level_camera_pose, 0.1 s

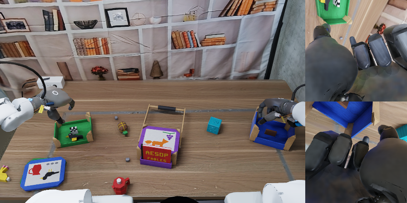R 457 818 756, -15 99 4, -33 -1 -95, 28, tips -60 -145 231, -58 -181 230, -28 -136 138, -7 -141 132, 7 -152 120. L -361 736 716, -22 93 28, 25 -23 94, 51, tips -70 137 222, -70 199 222, -32 148 126, -15 158 120, 5 162 111. Camera 963, -1 68 73, 100 1 0
R614704439485599504467499405028t500500500i500500500m500500500r500500500l500500500 L410684429478593528525477594051t500500500i500500500m500500500r500500500l500500500

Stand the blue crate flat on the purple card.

R621704442488599504467500406034t499501500i499498501 L410684429478593528525477594052
